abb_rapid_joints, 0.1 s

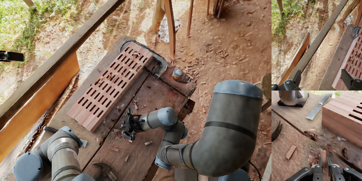R joints -18 -118 -141 30 109 -22, 205 74 33, -11 69 -72, 98 18 1, 14. L joints -44 -54 -111 -86 71 41, 371 467 413, 45 -1 -89, 2 -100 2, 88. Camera 41 0 1004, 37 1 -93, 7 -100 2
T_ROB_R: MoveAbsJ [-18.2,-118.2,-141.3,30.2,108.8,-22.2], vmax, fine, tool0;
T_ROB_R: g_MoveTo 13.8;
T_ROB_L: MoveAbsJ [-43.7,-53.9,-110.8,-86.4,70.7,41.4], vmax, fine, tool0;
T_ROB_L: g_MoveTo 87.6;

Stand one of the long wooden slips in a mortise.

T_ROB_R: MoveAbsJ [-19.5,-109.3,-135.4,12.5,107.8,-36.9], vmax, fine, tool0;
T_ROB_R: g_MoveTo 0.5;
